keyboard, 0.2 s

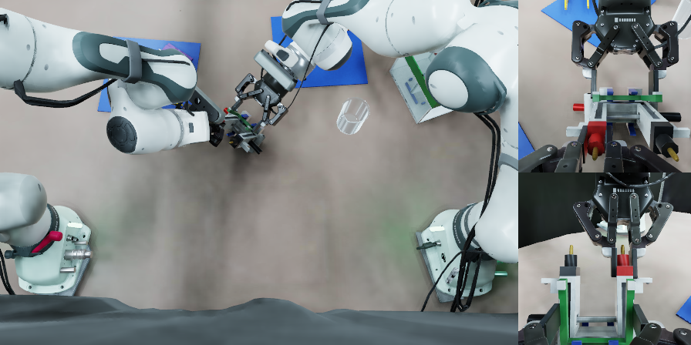R -33 1044 461, -67 39 -63, -68 0 73, 77. L -100 1023 444, 43 81 41, 69 -1 -72, 21. Camera 1146, 1 96 29, 100 -1 0

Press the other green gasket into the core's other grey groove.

R> d1 f1 i1 q1 l2 x40 L> x21
